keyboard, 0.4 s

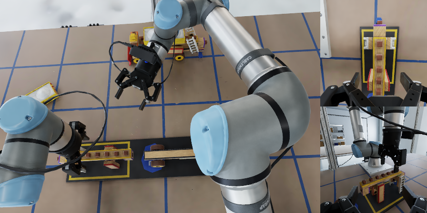R -139 605 271, -46 20 -86, -88 -1 47, 88. L -280 654 124, 0 100 -5, -5 5 100, 87. Camera 807, -5 92 40, 100 6 0

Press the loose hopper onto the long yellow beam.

R> x1 L> a4 w7 e3
